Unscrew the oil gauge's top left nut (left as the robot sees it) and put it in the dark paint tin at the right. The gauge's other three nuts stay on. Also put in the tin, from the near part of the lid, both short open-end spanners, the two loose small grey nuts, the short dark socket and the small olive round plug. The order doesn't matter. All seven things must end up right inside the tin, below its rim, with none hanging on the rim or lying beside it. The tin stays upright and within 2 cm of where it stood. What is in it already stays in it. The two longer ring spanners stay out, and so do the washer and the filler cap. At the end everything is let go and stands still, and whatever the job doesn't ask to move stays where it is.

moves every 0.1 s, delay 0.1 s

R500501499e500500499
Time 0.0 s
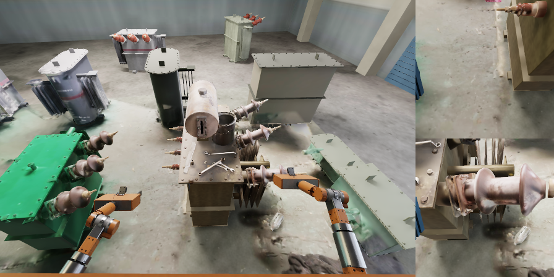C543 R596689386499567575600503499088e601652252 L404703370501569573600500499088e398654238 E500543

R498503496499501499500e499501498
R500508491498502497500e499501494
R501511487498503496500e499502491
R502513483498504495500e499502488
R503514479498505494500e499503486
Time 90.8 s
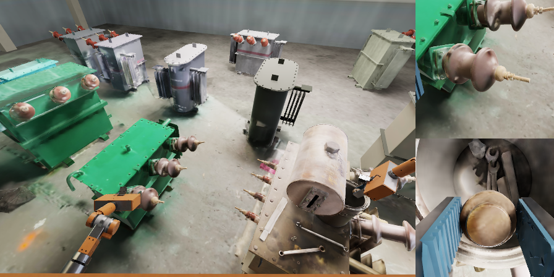C543 R672686360484598514569501573034e657621276 L406705370500569573600500500088e400656237 E500543

R500512502
R499512502
R499512501
R499512501
R499513500
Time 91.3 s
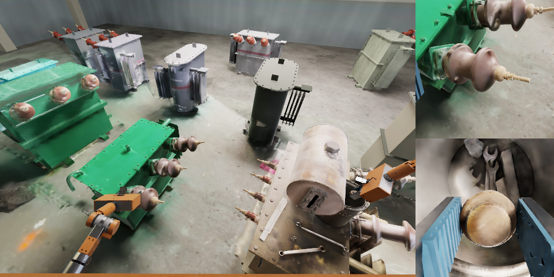C543 R671692361484598514569501573034e655622277 L406705370500569573600500500088e400656237 E500543

R499513500498500499490
R499513500497500498490
R499513500497500497490
R500512500497500497490
R499512500497499497490
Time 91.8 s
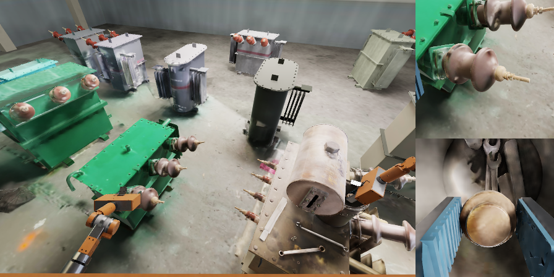C543 R671699361487599510569501573034e653622280 L406705370500569573600500500088e400656237 E500543

R499512500497499497490
R499513500497500497490
R500513500497500497490
R500513500496500497490
R499512500496500496490
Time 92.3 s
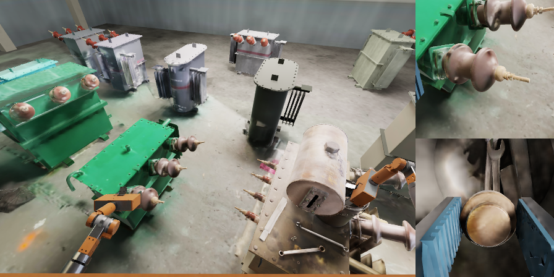C543 R672706361493600504568502573034e650622284 L406705370500569573600500500088e400656237 E500543

R499510501497500496490
R499509500497500497490
R499504500499500499516
R499501501500500500516
R500501500500500500513
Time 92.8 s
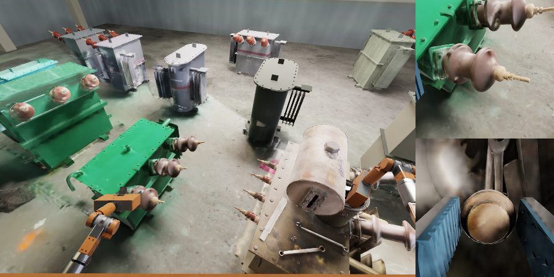C543 R671711361498600499568502573042e647622288 L406705370500569573600500500088e400656237 E500543

hold
hold
hold
hold
R499497500501500501500
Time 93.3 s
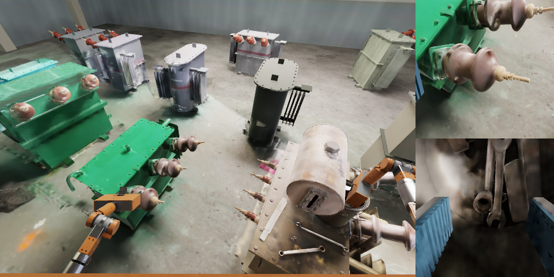C543 R671711361498600499568502573049e647622288 L406705370500569573600500500088e400656237 E500543

R499493500502500502500
R500491501503500503500
R500489501503500504500
R500488500504500504500
R500488501505500504500
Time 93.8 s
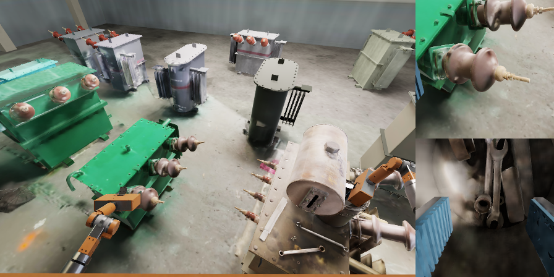C543 R671705362492600506568501573049e650622284 L406705370500569573600500500088e400656237 E500543

R500489500505500505500
R499489500505500506500
R500489500503500504494
R501488500502501502494
R500487500502500502487
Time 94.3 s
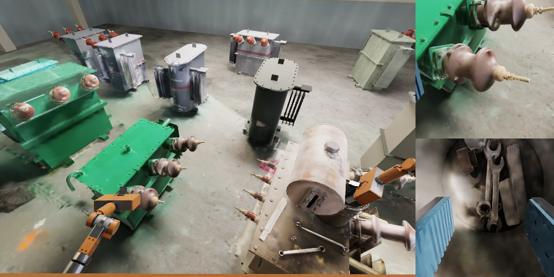C543 R670699362485598513568501573046e653622280 L406705370500569573600500500088e400656237 E500543

R501488500501500501489
R501489500500500500489
R501488500500500500492
R502488499
R502489499
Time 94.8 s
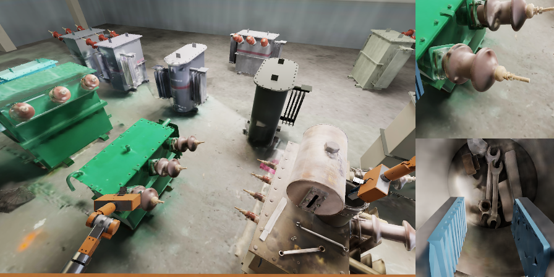C543 R671693362483598513568501573029e655622278 L406705370500569573600500500088e400656237 E500543

R501491499
R501492499
R501496500
hold
hold
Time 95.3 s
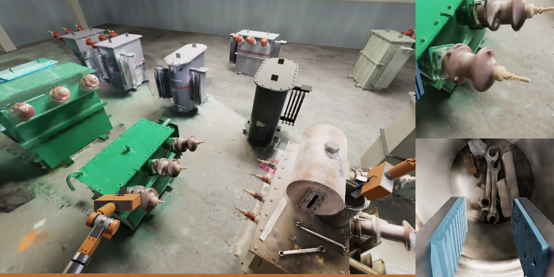C543 R671689361483598514568501573029e656621277 L406705370500569573600500500088e400656237 E500543

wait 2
R501499499500501499500e501501498
R504497497501503499500e503501493
R507495494501505498500e506502487
R509493491501508497500e508502482
R510490488503510497500e511502476
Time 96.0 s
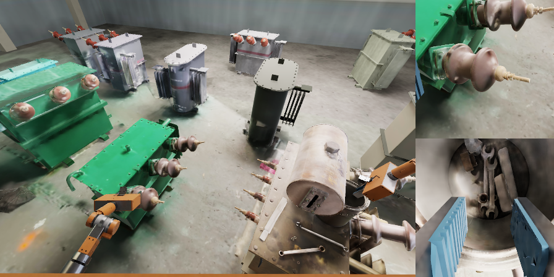C543 R673687360486598516573499569029e658621273 L406705370500569573600500500088e400656237 E500543

R510488485503511497500e513502470
R508486481503512497500e514500467
R504484479504512497500e515498463
R499482477504512498500e516494462
R493481474504511498500e516491461
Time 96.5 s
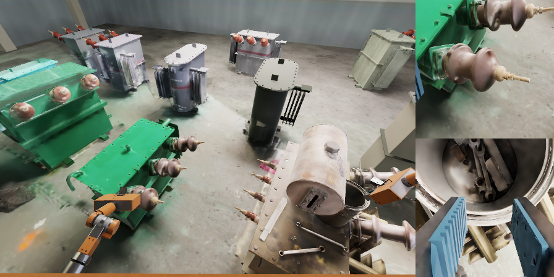C543 R675678350496597526587491548029e666620255 L406705370500569573600500500088e400656237 E500543

R488480472503510498500e516488461
R482482470502509499500e516485464
R476483469502508500500e515482465
R471485466502507501500e514481467
R468487465501505502500e513479469
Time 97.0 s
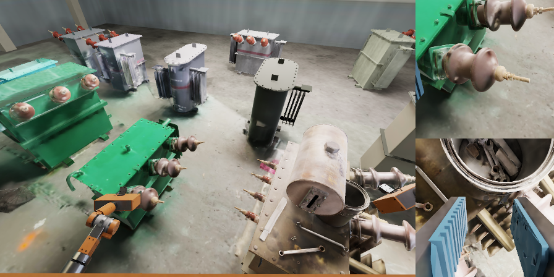C543 R664667335502595531594488531029e674612237 L406705370500569573600500500088e400656237 E500543

R465490463499504502500e512478474
R467492464498504502500e510479479
R467493466498502503500e509480482
R471494468498502503500e508482484
R478496473498502502500e505486489
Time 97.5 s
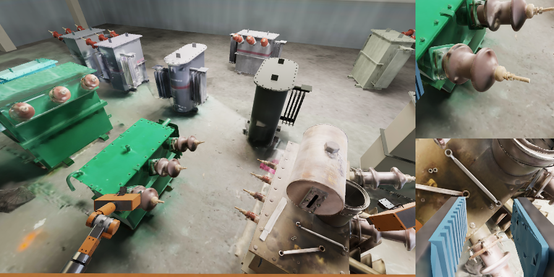C543 R646662317499596529597494524029e679602225 L406705370500569573600500500088e400656237 E500543

R484498480e504489492
R491499489e503493496
R497500496e501498499
hold
hold
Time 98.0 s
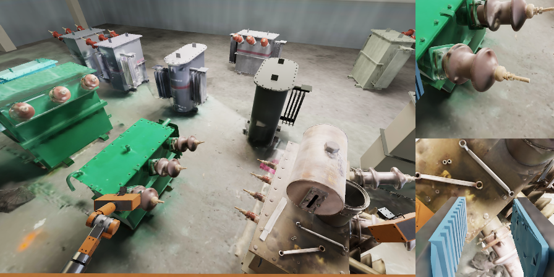C543 R641661311498596528597495524029e680599222 L406705370500569573600500500088e400656237 E500543

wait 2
R500502500499501501500e499502501
R500507501499504501500e497506502
R501515502499509502500e495512502
R500522502498513503500e492517503
R499529502497516502500e490522506
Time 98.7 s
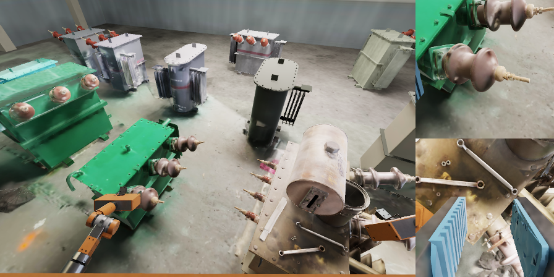C543 R641666312498596527599498514029e679602223 L406705370500569573600500500088e400656237 E500543

R497535502497518502500e487525508
R494540503497520503500e485528508
R491544503496521503500e481531511
R487547502496522502500e479533514
R483548503497523501500e476533516
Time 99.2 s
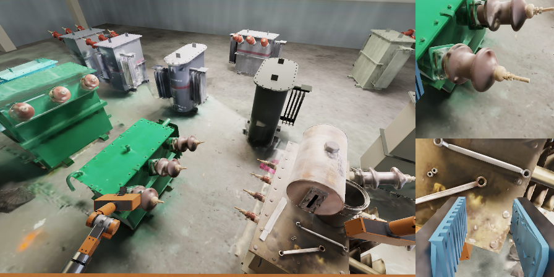C543 R640687313504598520597501476029e671616228 L406705370500569573600500500088e400656237 E500543

R478549502496522500500e474533519
R475547504497522498500e472532522
R472546505498521497500e470530522
R470542506500519497500e470527523
R468538508501518496500e468525524
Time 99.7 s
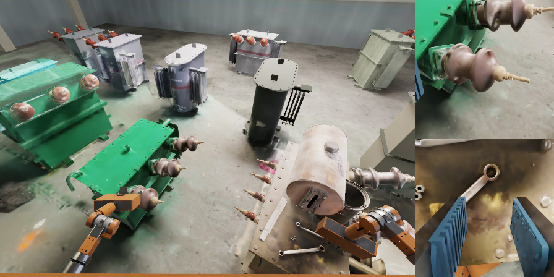C543 R629713314514598511578496437029e656633238 L406705370500569573600500500088e400656237 E500543

R468533509502516495500e467523525
R468529512504514494500e467520525
R470523513505512494500e469516524
R471518515506511494500e470514523
R473513515506509495500e473511521
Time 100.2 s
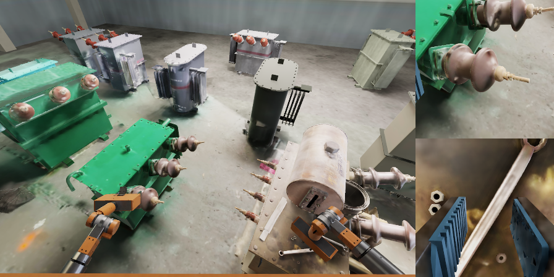C543 R614729320529595512556494417029e640644251 L406705370500569573600500500088e400656237 E500543

R476509515507507496500e476508519
R480506514507506496500e480506516
R484504511505504496500e483505513
R488502509504503498500e488503509
R493501505503502499500e493501505
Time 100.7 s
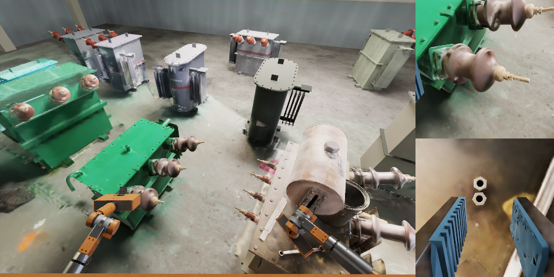C543 R603733327538590519544500410029e629647259 L406705370500569573600500500088e400656237 E500543

R497500502e498501502
R499500500
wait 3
R503501501
R505502502
R504501502
